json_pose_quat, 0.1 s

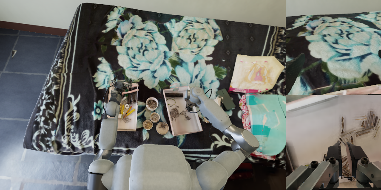R 472 -260 71, 0 0 -100, -100 0 0, 12. L 661 215 190, 95 -14 -29, -15 -99 -1, 100. Camera 43 43 1329, 39 2 -92, 6 -100 0
{"right": {"position": [0.472, -0.260, 0.071], "rotation": [0.001, 0.707, -0.707, 0.000], "gripper": 0.012}, "left": {"position": [0.661, 0.215, 0.190], "rotation": [0.042, 0.800, -0.062, 0.595], "gripper": 0.100}}

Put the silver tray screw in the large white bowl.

{"right": {"position": [0.471, -0.266, 0.067], "rotation": [0.001, 0.702, -0.713, -0.001]}}
